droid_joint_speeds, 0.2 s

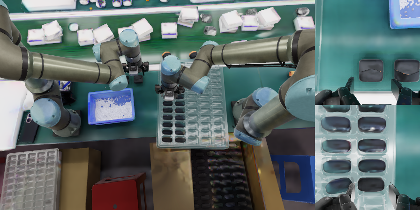R joints 148 -86 129 -133 -91 64, 109 -68 62, 0 1 -100, 9 100 1, 60. L joints 16 -81 125 -135 -90 -73, 252 96 50, -1 1 -100, 0 100 1, 67. Camera -270 -2 1022, 32 0 -95, -6 -100 -1

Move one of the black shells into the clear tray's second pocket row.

[0.00, 0.00, 0.01, -0.01, 0.00, 0.00, 0.31, 0.00, -0.01, -0.01, 0.02, 0.00, 0.00, 0.24]
